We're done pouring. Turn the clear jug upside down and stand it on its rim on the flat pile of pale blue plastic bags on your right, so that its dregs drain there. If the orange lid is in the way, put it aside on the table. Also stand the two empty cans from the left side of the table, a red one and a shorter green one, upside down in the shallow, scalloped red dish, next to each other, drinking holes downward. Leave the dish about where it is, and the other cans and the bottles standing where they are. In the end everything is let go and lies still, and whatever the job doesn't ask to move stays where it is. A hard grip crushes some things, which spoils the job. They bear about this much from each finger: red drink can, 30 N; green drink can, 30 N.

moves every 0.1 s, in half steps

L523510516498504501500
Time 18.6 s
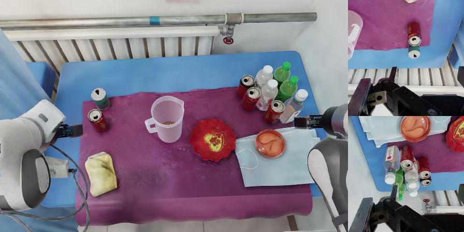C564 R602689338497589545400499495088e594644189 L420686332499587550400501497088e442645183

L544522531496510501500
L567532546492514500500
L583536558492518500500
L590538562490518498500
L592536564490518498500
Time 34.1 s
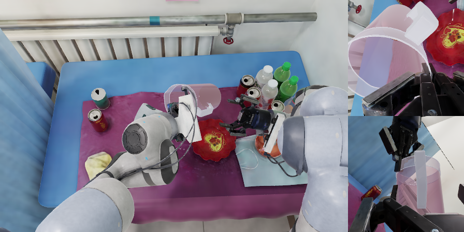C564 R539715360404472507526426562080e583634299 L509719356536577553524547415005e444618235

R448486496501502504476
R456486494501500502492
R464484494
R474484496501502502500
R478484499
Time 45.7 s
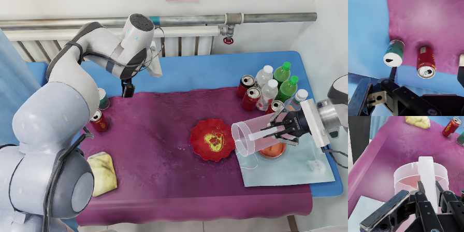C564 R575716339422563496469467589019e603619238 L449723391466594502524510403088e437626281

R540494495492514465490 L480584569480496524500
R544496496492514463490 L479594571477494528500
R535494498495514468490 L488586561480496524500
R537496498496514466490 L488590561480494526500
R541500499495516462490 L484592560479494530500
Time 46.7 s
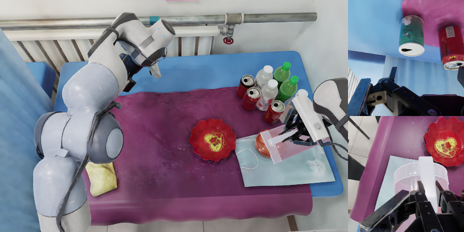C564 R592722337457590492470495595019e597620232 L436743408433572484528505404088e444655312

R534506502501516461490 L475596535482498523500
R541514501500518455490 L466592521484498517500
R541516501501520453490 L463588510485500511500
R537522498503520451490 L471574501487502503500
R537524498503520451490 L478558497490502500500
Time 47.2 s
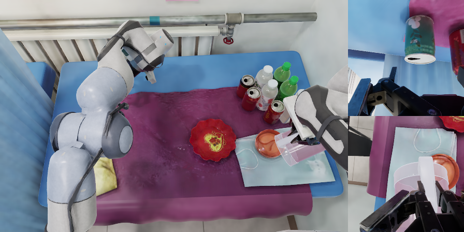C564 R601725337485598489479507598019e593619233 L429754410426564479531504405088e447667319

R535528500505520450490 L492544500490504498500
R533530499505518450490 L500538502493504496500
R531532501507518450490 L504538501493506496500
R528536502507518450490 L506538501491506496500
R525540506509516451490 L506536501491506496500
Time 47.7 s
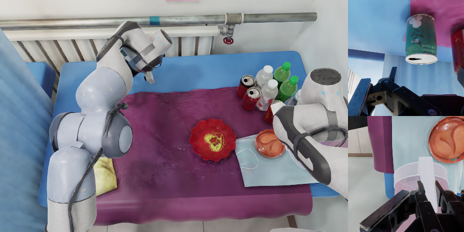C564 R609731336519598489494512599019e587619234 L427754410426564478531504405088e447667319

R523544507509516453490 L506536501491506496500
R520548511509516453490 L506536501491506496500
R518550510511516453490 L506536501491506496500
R512552511511514453490 L506536501491506496500
R507556512513512454490 L506534501493504496500
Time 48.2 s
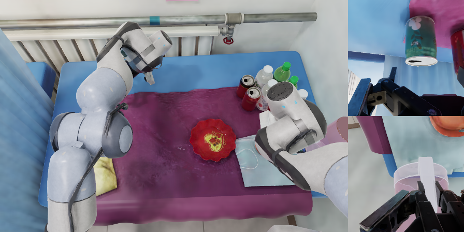C564 R614738336550586489508508599019e583618242 L428756410426564478530502405088e447668319

R504564511512510458490 L504528501494502499500
R500570508510510465490 L503516503
R499558504507508477490 L503506503
R498552501503506488490 L503500505
R499542506501504494490 L503498503
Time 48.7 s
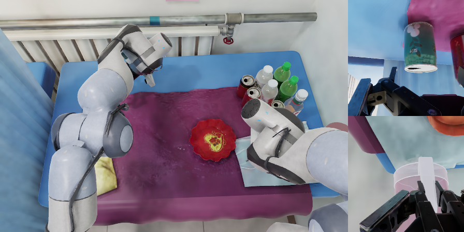C564 R615749337566575490513502599019e583618256 L428759410427564478530501404088e447669320

R498534508 L503500503
R496530507 L503500503
R493526504 L503500503
R491518504 L503500503
R491518504 L504500501
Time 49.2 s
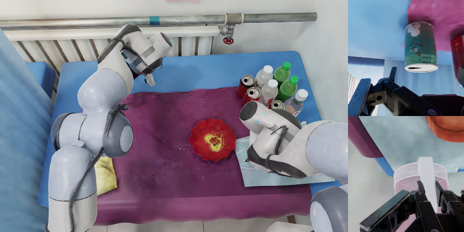C564 R616754337567574489514503599019e585619263 L428759410427564478530501404088e447669320

R491518504
R493522504
R491524504
R491522504
R488516506
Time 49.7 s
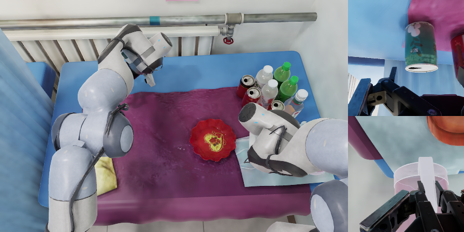C564 R616756337567573489514503599019e586619265 L428759410426564478529500404088e447669320

R488512506
R488508506
R490508506
R491508504
R491508504
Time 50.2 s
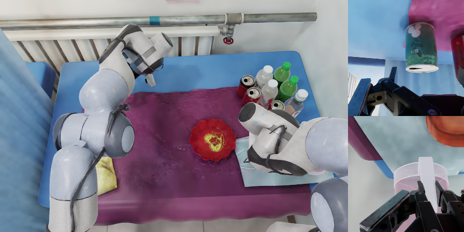C564 R616757337567573489514503599019e586619266 L428759410426564478529500404088e447670320

R489508504
R489508504
R489508504
R489508504
R489508504
R491508502
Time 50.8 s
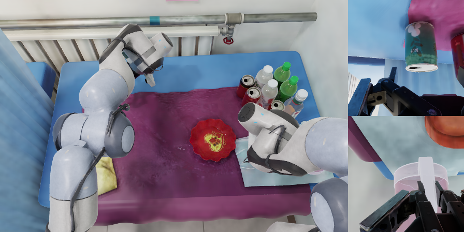C564 R615757337567574489514502599019e586619266 L428759410426563478529500404088e447670320

R496506501
hold
hold
hold
hold
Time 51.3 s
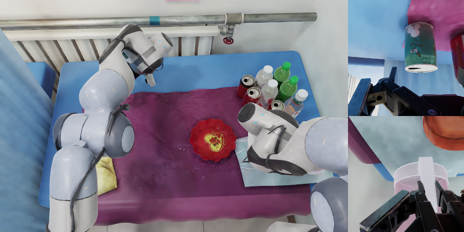C564 R615758338566574490514501599019e586619267 L428759410426564477529500404088e447670320

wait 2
R499512496500500498490 L482514496
R501524496 L465530492
R499536494501500496490 L450544486
R499544494 L442556483
R499540496 L439560480
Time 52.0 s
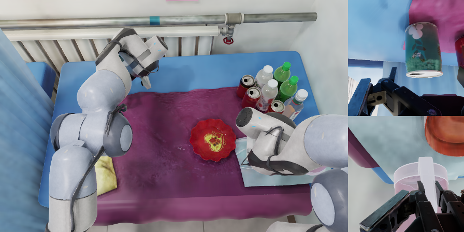C564 R615762337568573491513500599019e588620270 L422764409426563476530499405088e445671320

R499534496 L439556478
R500522500 L447548480
R503512505 L455542481
R503504507 L466530486
R503504505 L476522488506502501500
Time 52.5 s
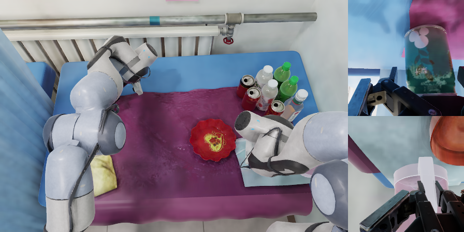C564 R615765336568573491513500599019e589621274 L413772406427564475530497405088e441671321

R501504504 L483514492506502501500
R501504504 L487510493508502502500
R501504504500502500540 L491508496508502502475
R501504504500502500540 L491506494508502502475
R501504504500502500540 L493504494507502504476
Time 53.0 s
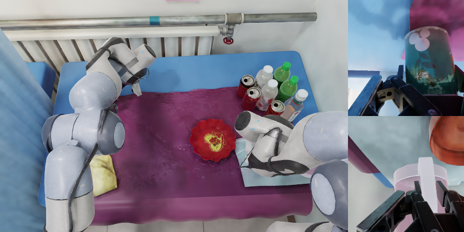C564 R615765336568573491513500599035e589621274 L412773406428564475530497405067e440671321

R501504504498500500540 L493504494505502503493
R501504504498500500540 L493504494505502503500
R501504504498500500535 L493504494505502503500
R501504504498502500524 L493504494505502503500
R501504504500502500512 L493504494505502503500
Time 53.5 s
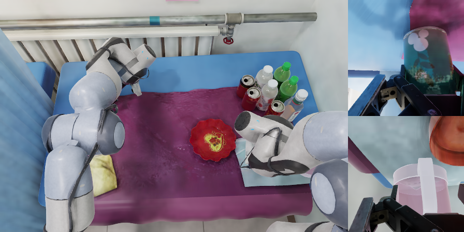C564 R615766337568573491513499599088e589621274 L412773406428564475530497405064e440671321

R501502502 L493504494505502503500
L493504494506504501500
L493504494
L495504495
L495506497
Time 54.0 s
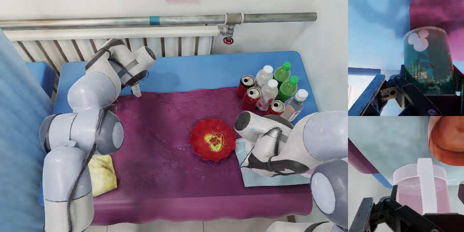C564 R615766337568573491513499599088e589621275 L412773406426564478529500404064e440669320

L497506497
L499506498
R487486503 L504482501
R472472504 L508460502
R458446505 L516446500496500491500
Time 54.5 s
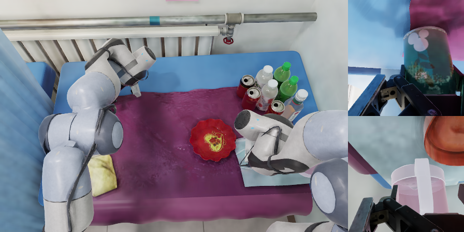C564 R614765338568573492514498599088e589621274 L411772406426564478529500404064e440668320

R447422500 L523436499493502484500
R451414497 L524442493490502479500
R461396493497496497500 L528458486486502472500
R472388487496494499500 L529474482483504467500
R477380484496492501500 L533486483482504463500
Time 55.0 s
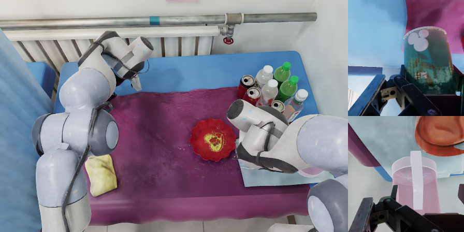C564 R607753341567573491514500599088e585619266 L415765406433571477527494404064e438663317

R483404484498494500500 L527492488486504470500
R486402482495486503500 L531492491485506468500
R487402478492478508500 L537492490484508461500
R488408473491474512500 L539492491484508461500
R492398472491468514500 L541488493486508456500
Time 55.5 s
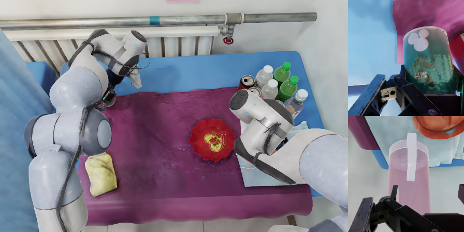C564 R606738342566575495503504600088e581618250 L419765405446580474522483404064e434661316

R493394468490464516500 L545488492487510452500
R491414469492470515500 L538488495489508458500
R489412469492466517500 L540488495490510457500
R486412470491460521500 L545490492489512452500
R486434470492468517500 L541490493491510461500
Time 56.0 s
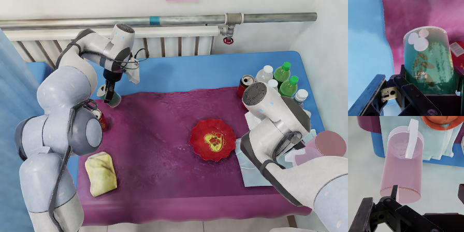C564 R606721342560580504482509598088e581620231 L425765404466589471512474404064e429659315

R486430472494464517500 L541490493492512457500
R484428470492460519500 L547490492493514451500
R482424471491452521500 L553490494492516445500
R480420471491450521500 L553490494495516441500
R478420470493448521500 L553490494498516440500
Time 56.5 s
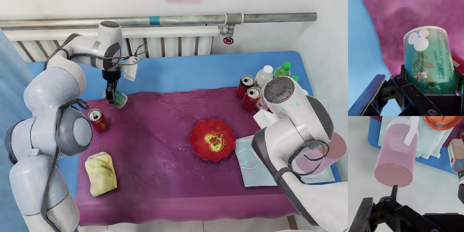C564 R606708342551585514457511590088e585624217 L433766403489595469497469405064e423659313

R476424470493446521500 L552492496500516440500
R476430472494444519500 L554494496502518439500
R475436474495444519500 L556496497502518439500
R473444475496444518500 L560498500504518437500
R471448477498442516500 L559502503506516438500
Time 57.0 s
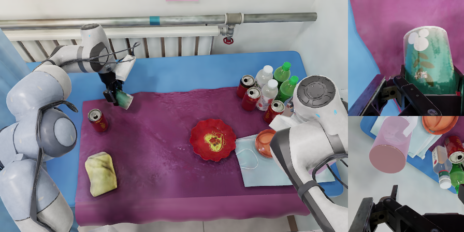C564 R607696341538589525430510571088e594631205 L440767401518594469479473406064e414659311

R470454479498442516500 L560504506511514437500
R468456480500440516500 L560504508513514437500
R467462482503440515500 L558502507514514438500
R467466482505440515500 L555500509514514438500
R467474484507442514500 L549514511515510446500
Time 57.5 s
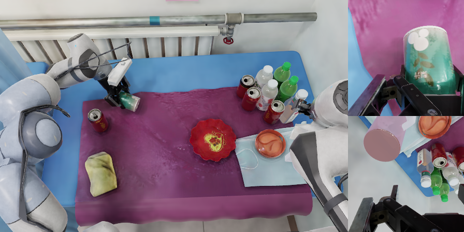C564 R606689341525590535411508544088e603636199 L449770399544585472465488407064e406663310

R466482486509446514500 L540524513513508454500
R464490486509452512500 L534528514511506463500
R464496486508458510500 L529524517509504471500
R464498486508464510500 L522516520507502479500
R466498488508468510500 L518506521506500483500
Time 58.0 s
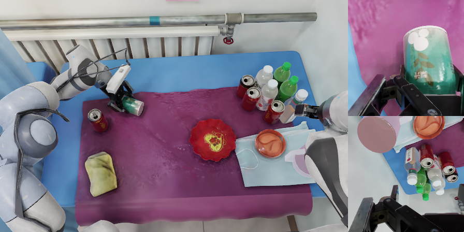C564 R606687340515590541403505524088e610641195 L452778398554580473461495408064e401669311

R468498488508470510500 L513500522506500485500
R468496488508472508500 L511500523506500485500
R468496486508476508500 L509498523506502485500
R468496486508470508500e549550474 L509500523505502487500
R468496486510464509500e557556474 L507504524505500487500
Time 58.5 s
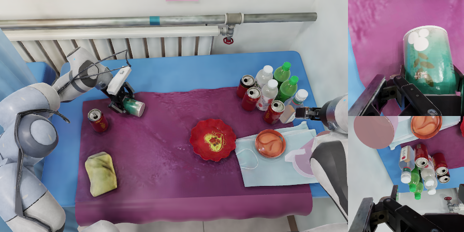C564 R605687340509590543401504513088e613644194 L453780398555579473461495408064e401670311

R470496489510464509500 L507502524505500487500
R472496487510466509500 L507502524505500487500
R474496488511474507500 L507500524505500487500
R474496488509480504500 L507500524505500487500
R476496490507484504500 L507500524505500487500
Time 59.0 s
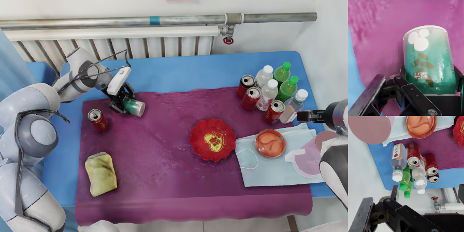C564 R604687340502589546400501502088e618648192 L453780398556578473461496408064e401671311

R476496490507486504500 L503500523504500491500
R478496491507488504500 L501500521504500491500
R478496491507488504500 L502500519504500493500
R478496491507488504500 L502500519504500493500
R478496491507488504500 L502500519504500493500
R478496491505488503500 L502500519504500493500
R478496491505488503500 L502500519504500493500
R481496492505490503500 L502500517504500493500
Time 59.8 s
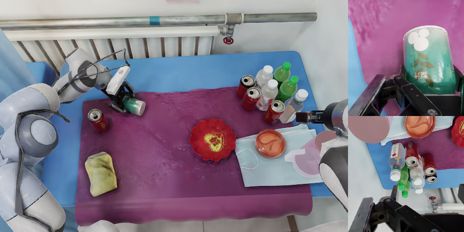C564 R603687340501589546400501500088e619648192 L454780400558577474461499408064e401672311

R485496492505492503500 L501500513
R487496493505494503500 L502500509
R487496493505494503500 L501500504
R487494493505494503500
R487494493505494503500
R487494493505494503500
R487496493505494503500
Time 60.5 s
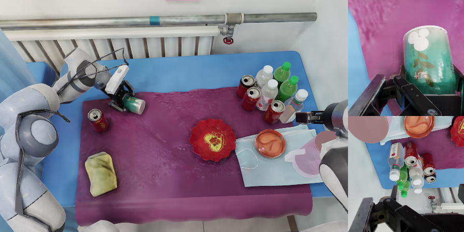C564 R603687340500588547400501500088e619649192 L453780401560577475461500408064e400673312

R487496493505494503500
R489496493503494503500
R489496495504494501500
R491496496504494501500
R491498496
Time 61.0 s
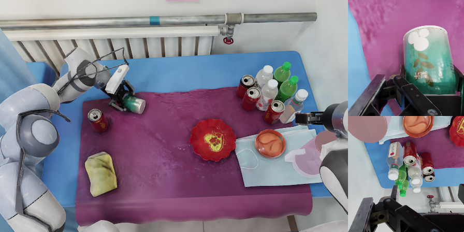C564 R602687339500588548400500499088e620650191 L454780401560576475461500408064e401673312

R493498496
R493498496
R493498496
R493496496
R493496496
R495496497
R495498497
R494498499
R494498499
R494498499
R496498499
R496498499
R497498497
R497498497
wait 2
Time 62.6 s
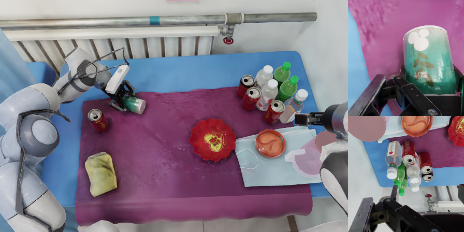C564 R602686339499587549400500497088e620651190 L454780401560576475461500408064e401673312

hold
hold
L499500498500500502524
L499500498500500502524
L498500500500500502524
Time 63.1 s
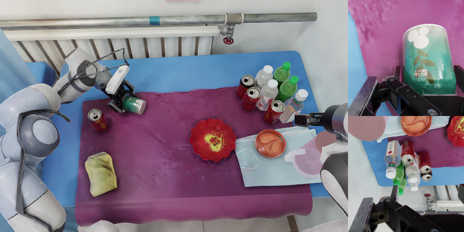C564 R601686339498587549400500497088e621652190 L453781401559576474461499408083e401673312

L502496500500500500510
L503492503
L505490505
L505490505
L505490505
L505490505
L505490505
L503490505
L505490505505500505500
L505490505507500512500
L503488505511500523500
L500488500515500534500
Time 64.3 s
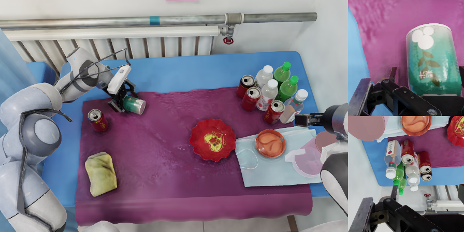C564 R601686339498587549400500497088e621652190 L454781402556579477460501408088e403672312

L498488491517500543500
L495486485517498549500
L492486480519498552500
L489484477518498554500
L487486476518496554500
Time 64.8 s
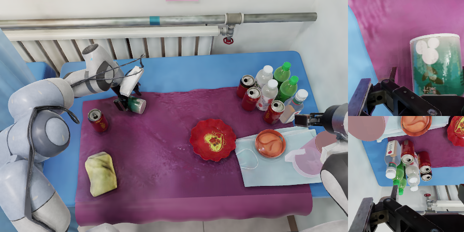C564 R601686339498587549400500497088e621652190 L456780403534593486459501409088e412660311

L485486478519496552500
L487486478519496550500
L486486480520496548500
L488488481522496548500
L490490481522496548500
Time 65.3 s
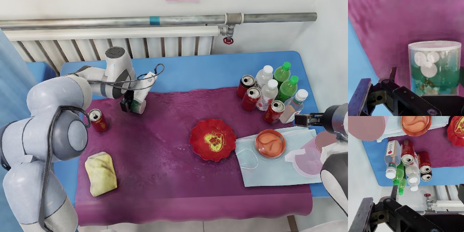C564 R601686339498587549400500497088e621652190 L455780403504600497459499409088e425651309

L492490482522496546500
L494490482523498544500
L493492484523498544500
L493492484523498544500
L495494485523498542500
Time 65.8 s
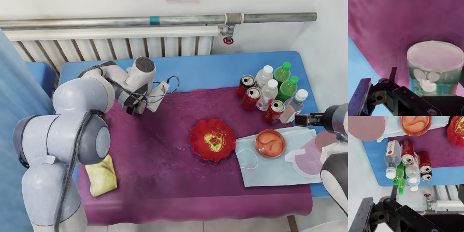C564 R601686339498587549400500497088e621652190 L455781403475596509459498409088e438648307

L498494483521498542500
L496494483520498539500
L494492482520498538500
L491494484517498533500
L491496486514498528500
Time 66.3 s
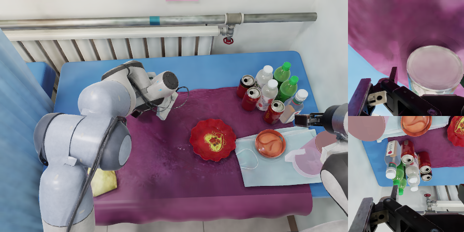C564 R601686339498587549400500497088e621652190 L456780402452586520460499409088e450648307

L491500488510498519500
L492504490509498514500
L492506492506498508500
L492508492505498505500
L494508492
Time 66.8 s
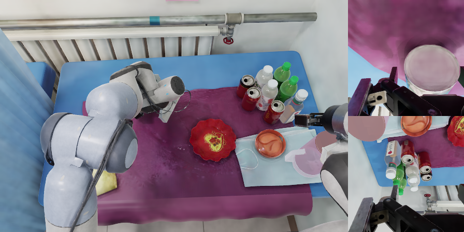C564 R601686339498587549400500497088e621652190 L456779401447582522460498408088e453648306

L494508492
L496508493
L497508493
L497508493
L497508493
L497508493
L497508493
L498508491
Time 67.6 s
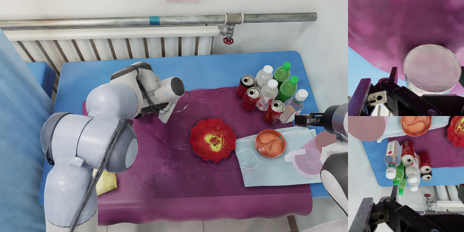C564 R601686339498587549400500497088e621652190 L455780401446581522461499408088e453648306

L500506492
L499502494
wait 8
L500496500
L498500500
L496502501
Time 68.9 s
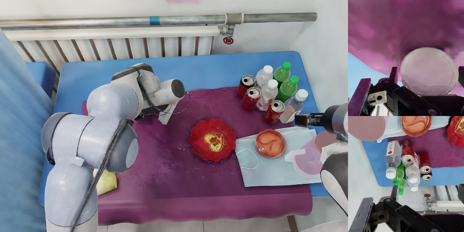C564 R601686339498587549400500497088e621652190 L455781401445581523461499408088e453648306

L496504501
L497506503
L500504502
L501504502
L501504502500500498475
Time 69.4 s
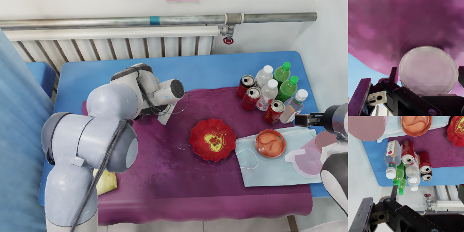C564 R602686339498587549400500497088e621652190 L454781401445580522461499408088e453648306

L501504502500500498475
L501504502500500498476
L501504502500502498493
L501506502
L501506502
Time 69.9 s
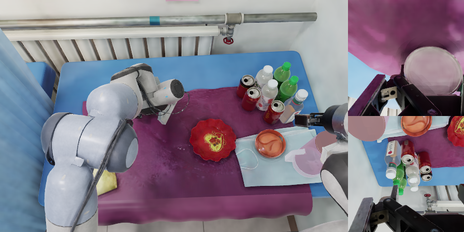C564 R602686339498587549400500497088e621652190 L454781401445580523461499408064e453648306

L502506500
L502504500
L502504500
L502504500
L502504500
L504480499
L509456496
L507418496
L506386493
L503378486
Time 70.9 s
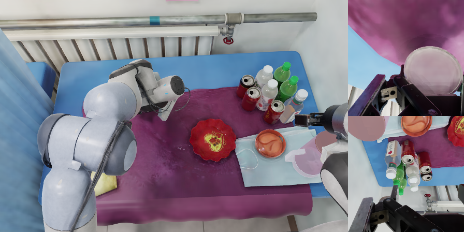C564 R602686339498587549400500497088e621652190 L455772403446580526460503408064e453645303

L501384480494498499500
L500422475492498498500
L500458473490498500500
L500486475488498499500
L501500478488498499500
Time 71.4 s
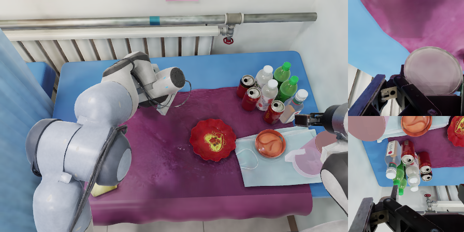C564 R602686339498587549400500497088e621652190 L455760403445579527460504408064e451638297

L502500482488498497500
L504498484490498498500
L503496486490498498500
L503496486490498498500
L503496488490498498500
L503496488490498498500
L503496488490498498500
L503496488490498498500
L503496488490498498500
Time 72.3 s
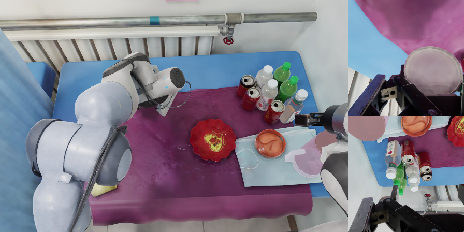C564 R602686339498587549400500497088e621652190 L455761401445580525461502408064e451638297

L504494491492500498500
L503492497
L501490502
L499492504
L497494503
